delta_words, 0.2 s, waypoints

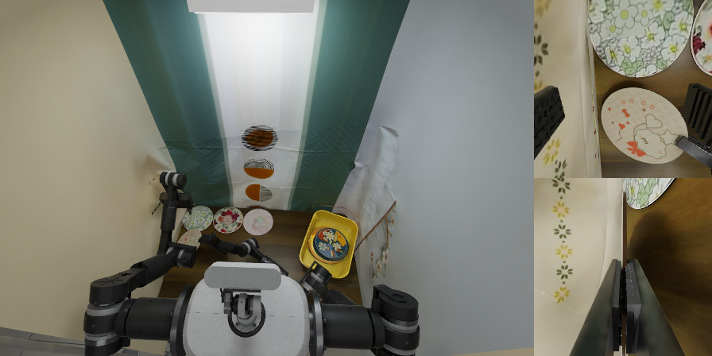R -356 1189 546, -83 42 37, 43 90 -6, 2. L -460 1105 675, 0 100 0, 100 0 -3, 80. Camera 1276, -1 77 63, 100 1 0

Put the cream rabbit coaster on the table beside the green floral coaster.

R down 10 tipaway 0 close 2 L right 0 tipaway 0 open 1
